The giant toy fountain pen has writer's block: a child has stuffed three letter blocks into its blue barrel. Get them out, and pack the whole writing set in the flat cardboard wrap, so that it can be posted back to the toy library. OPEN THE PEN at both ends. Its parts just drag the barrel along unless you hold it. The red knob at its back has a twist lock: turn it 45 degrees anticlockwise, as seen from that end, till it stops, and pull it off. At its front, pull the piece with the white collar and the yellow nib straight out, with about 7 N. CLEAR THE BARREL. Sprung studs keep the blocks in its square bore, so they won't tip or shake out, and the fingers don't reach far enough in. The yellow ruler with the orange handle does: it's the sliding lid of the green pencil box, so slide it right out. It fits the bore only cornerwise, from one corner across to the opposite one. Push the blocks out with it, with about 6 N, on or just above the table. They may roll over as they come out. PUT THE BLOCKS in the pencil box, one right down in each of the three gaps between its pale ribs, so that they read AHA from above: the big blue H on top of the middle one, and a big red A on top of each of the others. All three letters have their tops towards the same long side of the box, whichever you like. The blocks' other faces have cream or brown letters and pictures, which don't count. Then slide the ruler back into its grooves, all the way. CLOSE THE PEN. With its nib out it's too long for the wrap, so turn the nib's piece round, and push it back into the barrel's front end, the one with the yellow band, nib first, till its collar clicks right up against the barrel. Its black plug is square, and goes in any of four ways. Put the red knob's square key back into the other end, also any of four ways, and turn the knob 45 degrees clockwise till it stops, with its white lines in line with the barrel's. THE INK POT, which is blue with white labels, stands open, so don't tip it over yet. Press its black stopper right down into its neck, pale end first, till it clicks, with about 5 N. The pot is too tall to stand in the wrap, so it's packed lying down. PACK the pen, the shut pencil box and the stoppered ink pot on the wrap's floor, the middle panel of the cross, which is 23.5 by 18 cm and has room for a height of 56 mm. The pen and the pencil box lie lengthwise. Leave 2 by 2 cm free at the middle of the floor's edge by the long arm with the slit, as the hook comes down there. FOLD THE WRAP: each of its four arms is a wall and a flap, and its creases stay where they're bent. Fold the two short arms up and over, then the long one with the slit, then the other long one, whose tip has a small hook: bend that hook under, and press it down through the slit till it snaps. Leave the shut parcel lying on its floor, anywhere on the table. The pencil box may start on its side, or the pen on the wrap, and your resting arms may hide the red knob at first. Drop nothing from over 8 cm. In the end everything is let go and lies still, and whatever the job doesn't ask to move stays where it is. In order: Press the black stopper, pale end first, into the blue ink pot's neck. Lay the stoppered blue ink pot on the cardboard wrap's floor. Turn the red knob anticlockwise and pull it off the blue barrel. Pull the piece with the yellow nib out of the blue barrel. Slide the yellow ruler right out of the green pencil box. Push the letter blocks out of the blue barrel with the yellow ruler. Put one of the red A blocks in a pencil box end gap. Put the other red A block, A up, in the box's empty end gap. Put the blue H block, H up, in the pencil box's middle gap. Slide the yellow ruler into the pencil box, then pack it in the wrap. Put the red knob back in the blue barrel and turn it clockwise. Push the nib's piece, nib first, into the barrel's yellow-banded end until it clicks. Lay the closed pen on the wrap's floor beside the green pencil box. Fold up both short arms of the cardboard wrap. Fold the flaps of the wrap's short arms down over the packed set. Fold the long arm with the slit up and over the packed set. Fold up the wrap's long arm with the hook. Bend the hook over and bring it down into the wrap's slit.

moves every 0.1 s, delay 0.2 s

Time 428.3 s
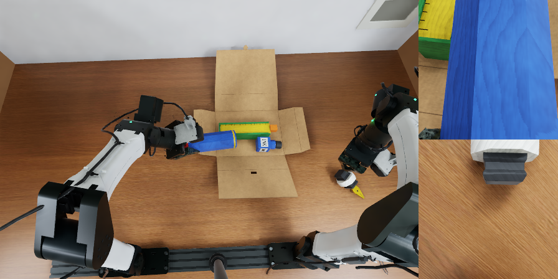C568 R603671299511599488431499428079 L489676315570570513515503401053

R505503488496501494500
R505503488496501494500
R505503488496501494500
R505503488496500494500
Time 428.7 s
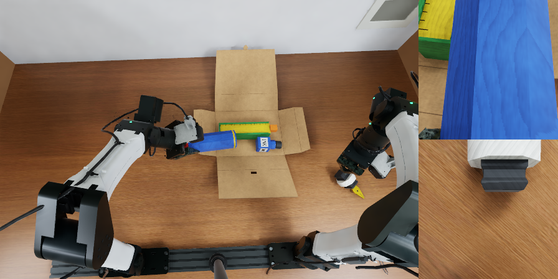C568 R603672299511599487430498428079 L489676315570570513515503401053

R505503488496500494500
R505503488496500494500
R505503488496500494500
R505503488496500494500
R505503488496500494500
R505500491497500495500
R504498495498500496500
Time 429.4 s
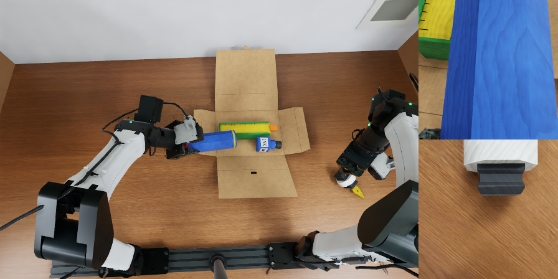C568 R603674297512598485430498429079 L489676315570570513515503401053

R503498497499500497500
R502499498
R501499498
R501499498
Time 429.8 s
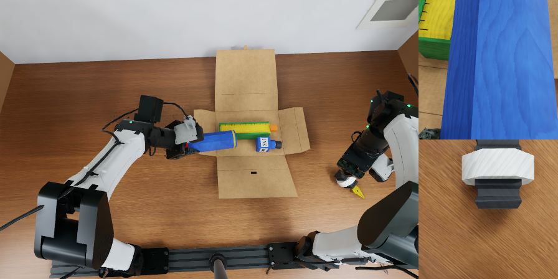C568 R604673296515598484430499429079 L489676315570570513515503401053

R501499498
hold
hold
hold
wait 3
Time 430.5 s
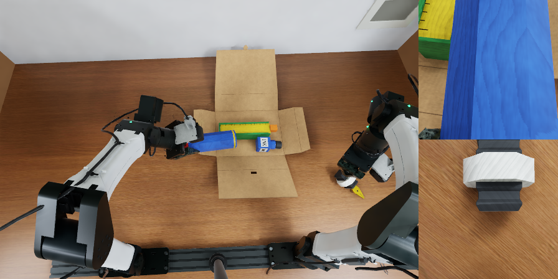C568 R605673296515597484430499429079 L489676315570570513515503401053

hold
hold
R503514497499500500500
R506529493498500501500
R505527492497500502500
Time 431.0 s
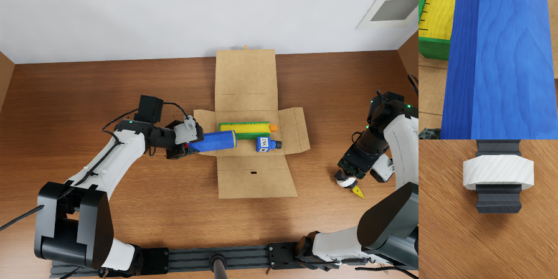C568 R605674296516597484430500429079 L489676315570570513515503401053

R507530490496499502500
R508533492497498502500
R506531491496498502500
R505529490495498503500
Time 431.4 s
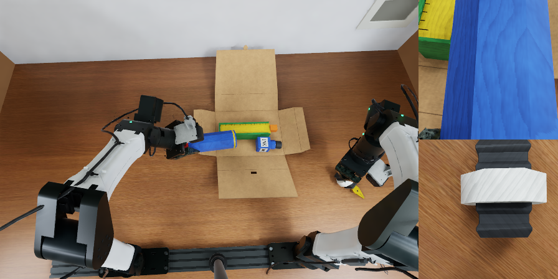C568 R607682295517598486429502430079 L489676315570570513515503401053

R505526492496497502500
R504523493496497503500
R502521493495497503500
R502520495496498502500
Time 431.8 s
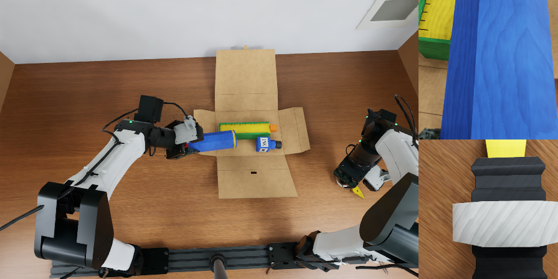C568 R609689293517597485429501430079 L489676315570570513515503401053

R502517495496498502500
R501516494496498502500
R502516495497498502500
R502517495497498503500
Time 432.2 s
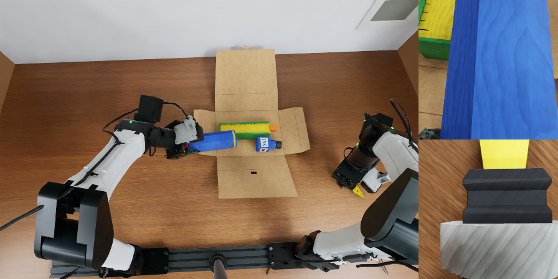C568 R609692292517597485429501430079 L489676315570570513515503401053

R501512496497498502500
R500507498498498502500
R500505499
R500505499
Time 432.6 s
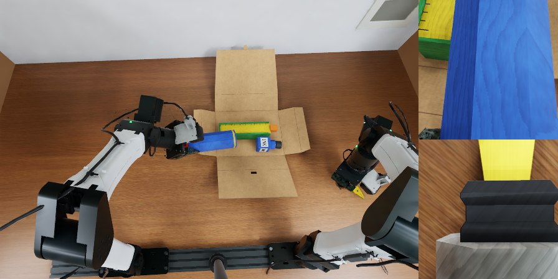C568 R610694292517597485429501430079 L489676315570570513515503401053

R500505499
R500505499
R500505499
R500505499
R500505499
R500505500
R500504500
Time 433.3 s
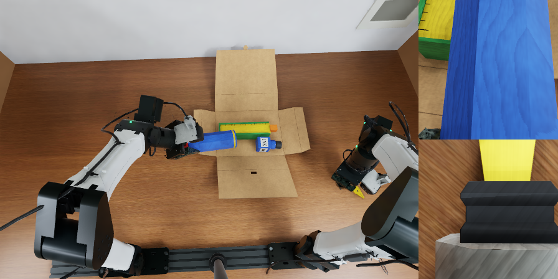C568 R610694291517597484430500429079 L489676315570570513515503401053

R500502501
hold
hold
R500501501500501500460
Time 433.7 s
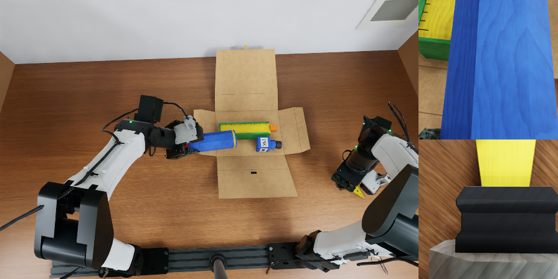C568 R610695291516597483431499428079 L489676315570570513515503401053

R500501501500501500460
R500500501500501500460
R500500501501501500460
R500500501501501500460
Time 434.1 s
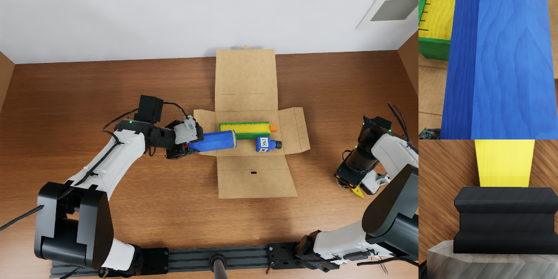C568 R610695291516597483431499428053 L489676315570570513515503401053

R500500501501501500460
R501477506503501499490 L488502506498506500490
R502455510505501499490 L476505512496512501490
R500435514507500498490 L475510515498514500490
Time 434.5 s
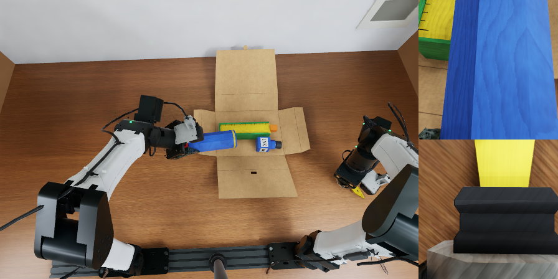C568 R609695291516597483431498428053 L488675314570571511514501401053

R500423521511500496490 L476519512499514500490
R491442516507491496490 L488517500500512500490
R483467511503483496490 L496512496502508500490
R481482510501473496490 L498510495501505499490
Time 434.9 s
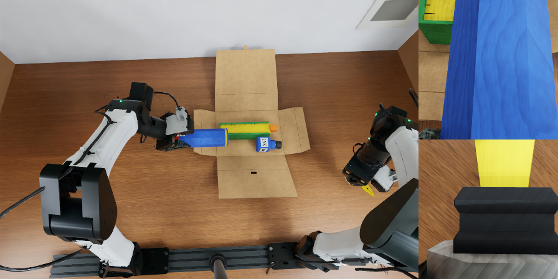C568 R609677292516597484431499427053 L482675319569572501502499400053

R486485510501468495490 L498510494498503499490
R487487507501465494490 L498510494497502499490
R487489507500463494490 L498510494497501499490
R484490506499462494490 L498510494496500499490
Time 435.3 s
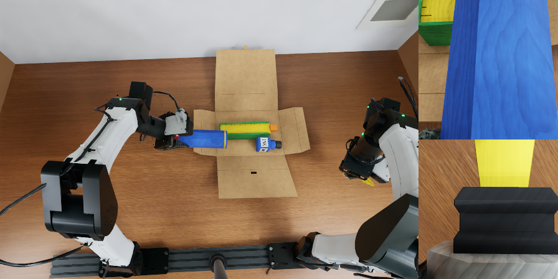C568 R603674295522597490454501411053 L482675319569572501499503400053

R483491506499461494490 L498511494496500499490
R482491507500461494490 L498511493495500499490
R482492507500461494490 L498511493495500499490
R480492507500461494490 L498510493496500499490
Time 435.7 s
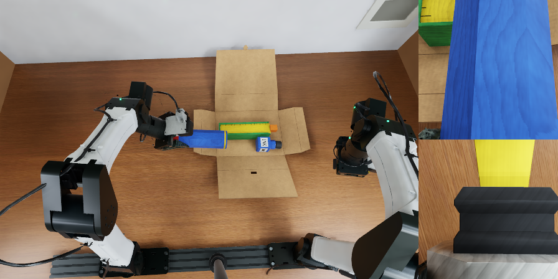C568 R597674297527596499490502400053 L482675319569572501499503400053

R478493507500461495490 L498511493496500499490
R478493508501462495490 L498511493495500499490
R479493508502462495490 L498511493495500499490
R478493508502461496490 L498511493495500499490
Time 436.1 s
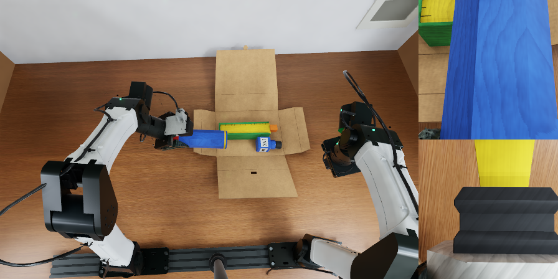C568 R591673300529595510528502404053 L482675319569572501499503400053

R476493508502461496490 L498510493496500499490
R474493508502461497490 L498511493496500499490
R473494508502461497490 L498511493495500499490
R473494509503461497490 L498511493495500499490
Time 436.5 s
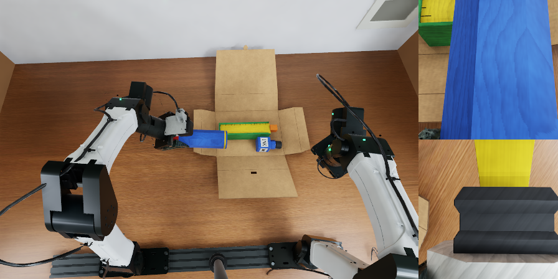C568 R585673302527594522561501421053 L482675319569572501499503400053

R473494509503460498490 L498511493495500499490
R472494508503460498490 L498511493495500499490
R471494508503460499490 L498511493496500499490
R470494508504459499490 L498510494496500499490
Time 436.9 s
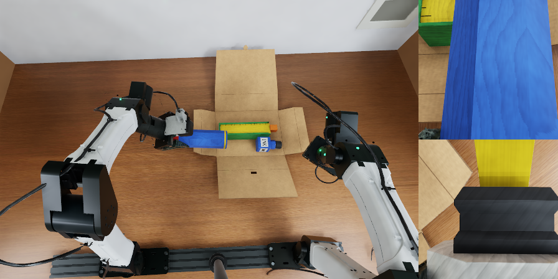C568 R579673304521592532585499447053 L482675319569572501499503400053

R470494508504459499490 L498511493496500500490
R468497507503459500490 L498510494496500500490
R468501507502459501490 L498511494496500500490
R468494512504459501490 L497511494496500500490
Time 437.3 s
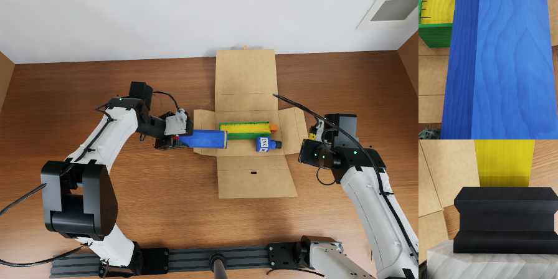C568 R574673306510592539598497481053 L482675319570572501498503400053

R468488516506459501490 L498511494496500500490
R469488515506460502490 L498511494496500500490
R471485515507461503490 L497511494496500500490
R471484516508460504490 L497511494496500500490
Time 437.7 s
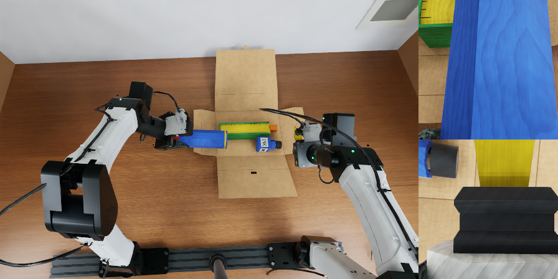C568 R567675308495592539598497518053 L482675319570572501498503400053

R470483516508460504490 L498511494496500500490
R467484515507459504490 L498511494496500500490
R466484514507459505490 L498511494495500500490
R466484514508459505490 L498511494495500500490
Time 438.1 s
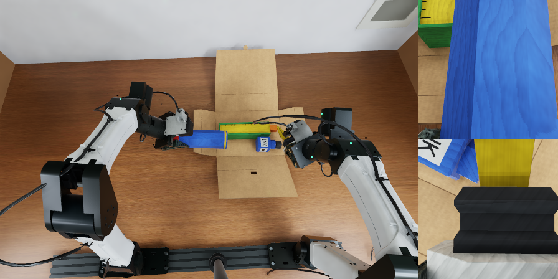C568 R561675310480591536585498552053 L482675319570572501498503400053

R467484513508460506490 L498510495496500500490
R467484513508460506490 L498511495496500500490
R468484512508460507490 L498511495496500500490
R469485512508460507490 L498510495496500500490
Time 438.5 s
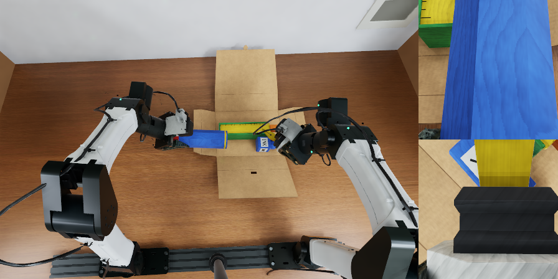C568 R555675312467591526561500579053 L482675319570572501498503400053

R471485511508460508490 L498510495496500500490
R472486511508461508490 L498510495496500500490
R474487510509461508490 L498510495496500500490
R469497509507470508490 L498511495496500500490
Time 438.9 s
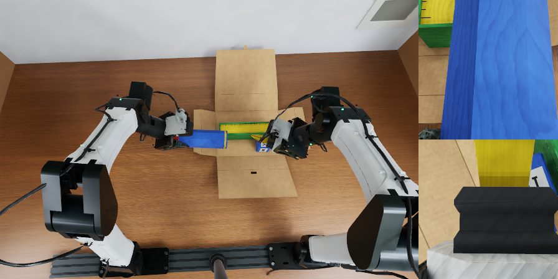C568 R550675314457590511529503596053 L482675319570572501498503400053

R464508507505479508490 L498510495496500500490
R460507503503488506490 L498509496497500500490
R460503503502494505490 L498508496
R460498498500497505490 L498507496
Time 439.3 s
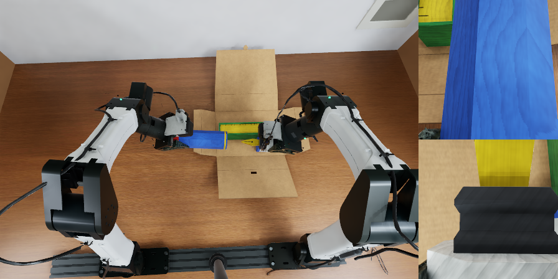C568 R543679316453588503504499600053 L482676319570572500498502400053

R462498495497500505490 L498507496
R461493499498501505490 L498507496
R460489505500502505490 L499507497
R462489505499502505490 L499507496
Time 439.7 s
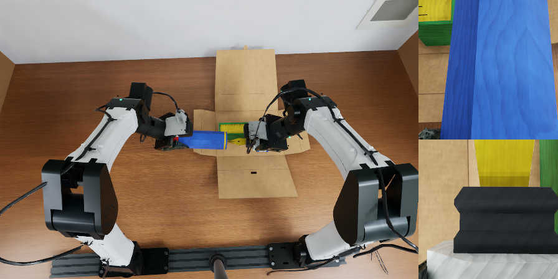C568 R533679317452588504500495600053 L481676318570572500498502400053

R465489504499503505490 L499507497
R477493501498503504490 L499507497
R488496497497503503490 L499506497
R493496498497503503490 L499506497
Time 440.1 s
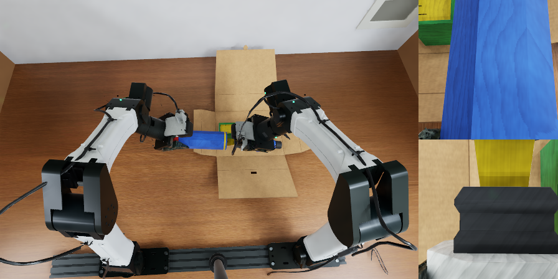C568 R525679317451587504500496600053 L481676318570572500498502400053

R493496498498502503490 L499506497
R493496498498501503490 L499506497
R493496498498501503490 L499506497
R493496498498501503490 L499506497
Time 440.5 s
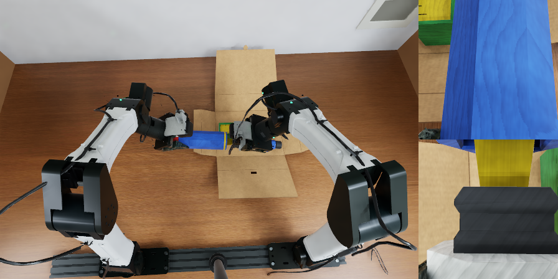C568 R525679317451587503502497600053 L481676318570572500498502400053

R493496498498501503490 L499506497
R493496498498501503490 L499506497
R493496498499501503490 L499505498
R493496498499500503490 L499503499
R493496498499500503490
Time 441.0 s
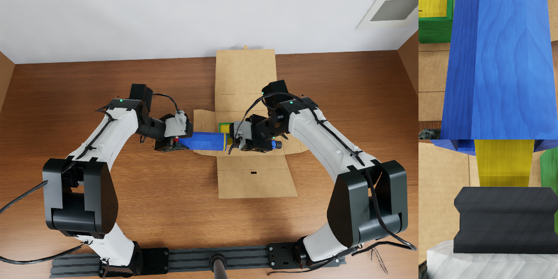C568 R525679317451587503503498600053 L481677318570572499498500400053

R493496498499499503490
R493496498499499503490
R493496498500499503490
R490489499501499504490
R487483500502498506490
R487483500502498506490
R488483501502498505490
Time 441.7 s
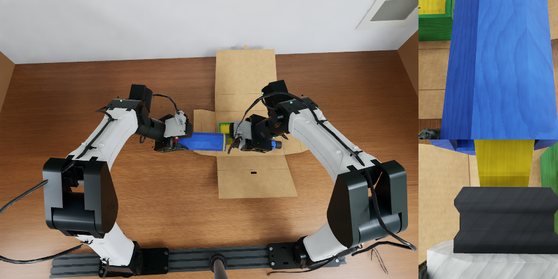C568 R524679317451587503503498600053 L481678317570572499498500400053

R490484502502499505490
R491484502503499504490
R492486503502499504490
R494489502502499503490
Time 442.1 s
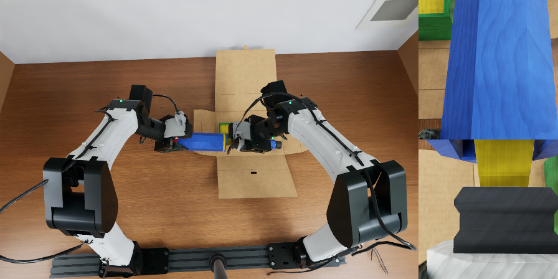C568 R524678316450587503503499600053 L481678317570572499498500400053

R495492502502499503490
R496495501501500502490
R497497501
R497497501
R497497500
R497497499
R497497500
R497497500
R498497500
R497497500
R497497499
R497497499
R497497499
R497497500
R497497499
R497497500
R497497500
R497497500
R498497500
R498497500
R497497499
R497497499
R497497499
R498497500
R498497500
R497497499
R497497499
R497497499
R498497500
R498497500
R498497499
R497497499
R495501496499500501490
R494505493498500501490
R494505492
R492500497499499502490
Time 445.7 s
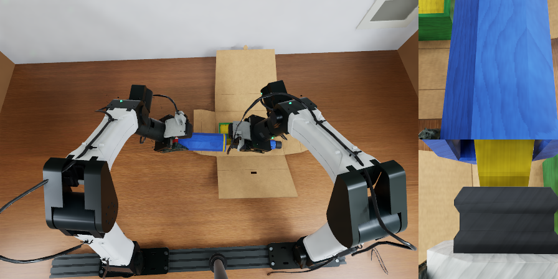C568 R523679316450587503503498600053 L481678317570572499498500400053

R489493503502499502490
R488492504
R487493503
R491494502501500502490
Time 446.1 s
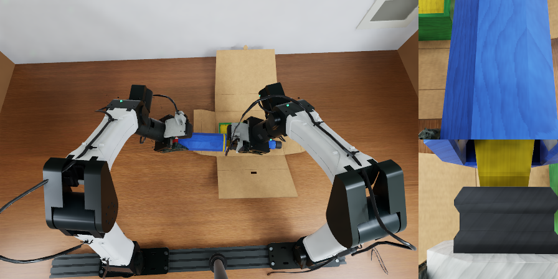C568 R522680315450587503503499600053 L481678317570572499498500400053

R495495501500500501490
R497495501
R497495501
R497495501
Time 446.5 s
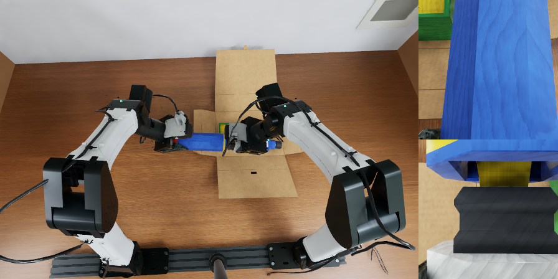C568 R521680315450586503503499600053 L481678317570572499498500400053

R497495501
R497495501
R497495501
R497495502
R497495502
R497496502
R497496502
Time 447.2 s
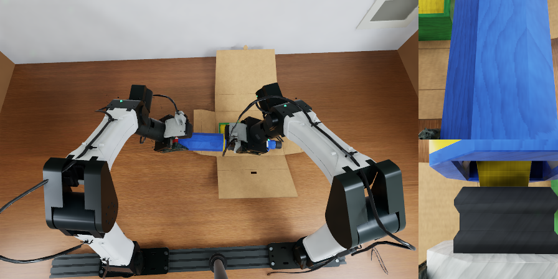C568 R521680315450587502503499600053 L481678317570572499498500400053

R497496502
R497496502
R497496502
R497496502
R497497502
R498498501
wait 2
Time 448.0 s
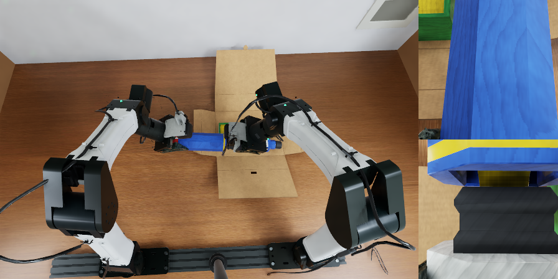C568 R520679316449586503503499600053 L481678317570572499498500400053

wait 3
R498500500
R496501500
R495501500
R495502500499500501490
R494502501
R494502502
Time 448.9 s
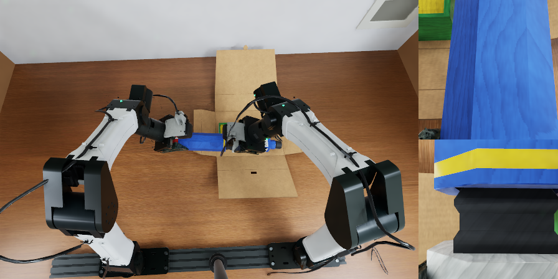C568 R519678315449586502503499600053 L481678317570572499498500400053

R492502501
R491501501
R492502500
R494502501
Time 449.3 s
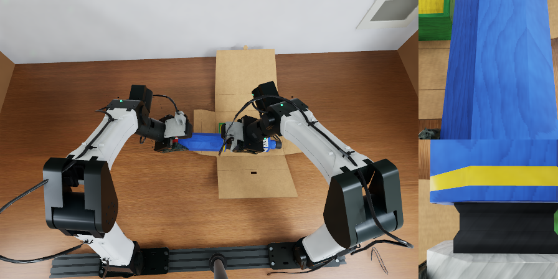C568 R517678316449586502503499600053 L481678317570572498498500400053

R495502500
R495501500
R495501500
R495501500
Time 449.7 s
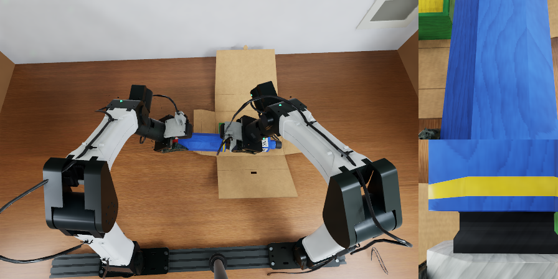C568 R517679316449586502504500600053 L481678317570572498498500400053

R495501500
R495501500
R496501500
R497501500
R498501499
R498500499
R498500499
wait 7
R490498500501499503490 L506497499499501498490
R482495501501498505490 L510494497499501496490
R480493500501498506490 L513493497500502495490
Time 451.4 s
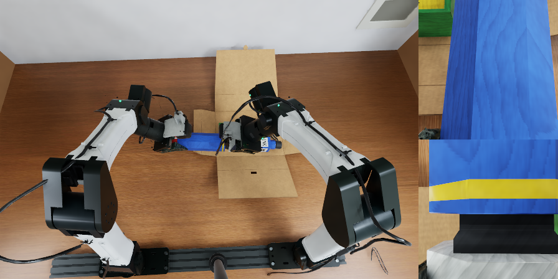C568 R516679316449586503503499600053 L480678318569572499499500400053

R481491500501497507490 L516492497500503494490
R482489500501497508490 L518490497500504493490
R480487500502496510490 L521489497501504492490
R478486500502495510490 L522488498502505491490
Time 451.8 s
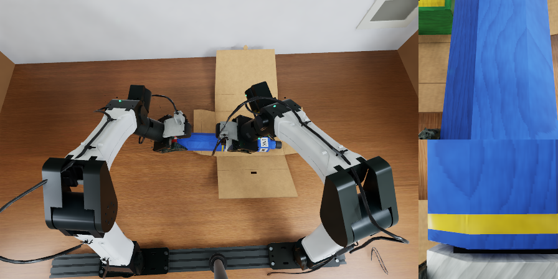C568 R514679316448586503503499600053 L480678317569572499500499400053

R477485499502495511490 L523487496501505490490
R479485498502495510490 L522488495500505491490
R480486497502495510490 L520489494500505491490
R490493494500497506490 L515492497500503493490
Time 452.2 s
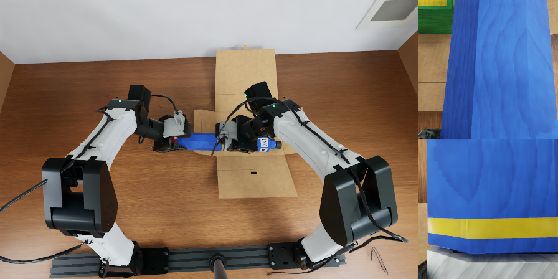C568 R513679317447585503504498600053 L480678318569572499500499400053

R496499492498498504490 L511493500501502495490
R501503491496499502490 L508494501501502496490
R502503490496499501490 L508494500501502496490
R506506490496500499490 L505496500501501498490
R510508491495501498490 L501498500500500499490
R511508491495501497490 L501498500
R509506493497501498490 L502498500
R507504496 L502498500
R505502497499500499490 L503498500
